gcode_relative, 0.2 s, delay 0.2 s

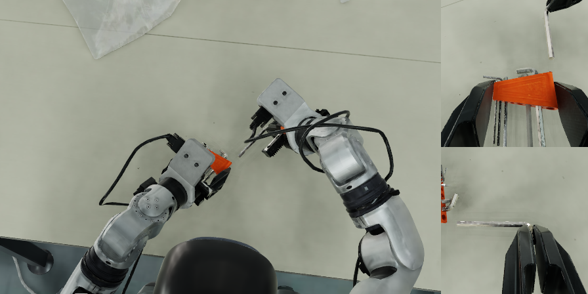R 357 -38 73, 31 51 -80, 84 -54 -2, 4. L 291 48 60, 71 -45 -54, -54 -84 1, 50. Camera -1 -10 1048, 31 5 -95, 15 -99 0

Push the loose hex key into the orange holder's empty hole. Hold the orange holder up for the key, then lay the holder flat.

T1 G91 G1 X1.1 Y1.1 Z2.1 A0.0 B-0.4 C0.1 S0.0
T2 G91 G1 X-0.5 Y0.0 Z0.3 A0.0 B0.0 C0.0 S8.5
